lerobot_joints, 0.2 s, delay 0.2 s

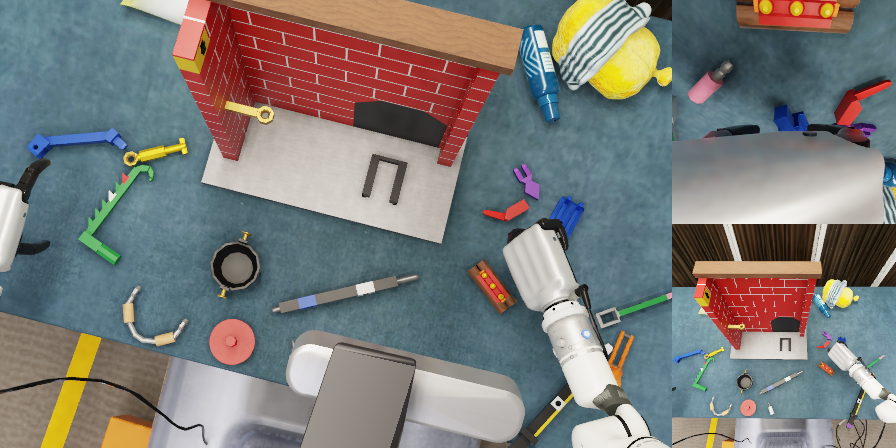R joints 38 -83 2 -73 -83 54 -54, 452 -277 52, 39 -31 -87, 62 78 0, 44, tips -12 69 130, -12 133 136, -17 90 80, -35 89 75, -54 94 72. L joints -7 -68 -5 -91 81 84 12, 349 419 177, 47 -42 -78, 87 9 48, 102, tips 20 37 128, 20 154 137, 24 86 78, 40 87 71, 58 93 65. Camera 195 -17 1360, 17 4 -98, 21 -98 0
{"right_j1.pos": 38.2, "right_j2.pos": -83.0, "right_j3.pos": 1.6, "right_j4.pos": -73.5, "right_j5.pos": -82.6, "right_j6.pos": 53.6, "right_j7.pos": -53.5, "right_grip.pos": 43, "right_thumb_x.pos": -12.4, "right_thumb_y.pos": 68.5, "right_thumb_z.pos": 129.9, "right_index_x.pos": -11.8, "right_index_y.pos": 132.9, "right_index_z.pos": 136.2, "right_middle_x.pos": -17.2, "right_middle_y.pos": 89.7, "right_middle_z.pos": 80.5, "right_ring_x.pos": -34.9, "right_ring_y.pos": 89.0, "right_ring_z.pos": 75.3, "right_little_x.pos": -54.0, "right_little_y.pos": 94.4, "right_little_z.pos": 72.1, "left_j1.pos": -7.1, "left_j2.pos": -68.4, "left_j3.pos": -5.1, "left_j4.pos": -91.4, "left_j5.pos": 81.1, "left_j6.pos": 83.9, "left_j7.pos": 12.2, "left_grip.pos": 100, "left_thumb_x.pos": 19.7, "left_thumb_y.pos": 36.8, "left_thumb_z.pos": 128.5, "left_index_x.pos": 20.0, "left_index_y.pos": 154.4, "left_index_z.pos": 137.3, "left_middle_x.pos": 23.7, "left_middle_y.pos": 85.7, "left_middle_z.pos": 78.4, "left_ring_x.pos": 40.4, "left_ring_y.pos": 87.0, "left_ring_z.pos": 70.8, "left_little_x.pos": 58.1, "left_little_y.pos": 93.5, "left_little_z.pos": 64.6}

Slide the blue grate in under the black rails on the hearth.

{"right_j1.pos": 38.2, "right_j2.pos": -85.2, "right_j3.pos": 1.0, "right_j4.pos": -69.5, "right_j5.pos": -83.9, "right_j6.pos": 53.9, "right_j7.pos": -51.3, "right_grip.pos": 41, "right_thumb_x.pos": -12.4, "right_thumb_y.pos": 68.5, "right_thumb_z.pos": 129.9, "right_index_x.pos": -11.8, "right_index_y.pos": 132.9, "right_index_z.pos": 136.2, "right_middle_x.pos": -17.2, "right_middle_y.pos": 89.7, "right_middle_z.pos": 80.5, "right_ring_x.pos": -34.9, "right_ring_y.pos": 89.0, "right_ring_z.pos": 75.3, "right_little_x.pos": -54.0, "right_little_y.pos": 94.4, "right_little_z.pos": 72.1, "left_j1.pos": -7.1, "left_j2.pos": -68.4, "left_j3.pos": -5.1, "left_j4.pos": -91.4, "left_j5.pos": 81.1, "left_j6.pos": 83.9, "left_j7.pos": 12.2, "left_grip.pos": 100, "left_thumb_x.pos": 19.7, "left_thumb_y.pos": 36.8, "left_thumb_z.pos": 128.5, "left_index_x.pos": 20.0, "left_index_y.pos": 154.4, "left_index_z.pos": 137.3, "left_middle_x.pos": 23.7, "left_middle_y.pos": 85.7, "left_middle_z.pos": 78.4, "left_ring_x.pos": 40.4, "left_ring_y.pos": 87.0, "left_ring_z.pos": 70.8, "left_little_x.pos": 58.1, "left_little_y.pos": 93.5, "left_little_z.pos": 64.6}
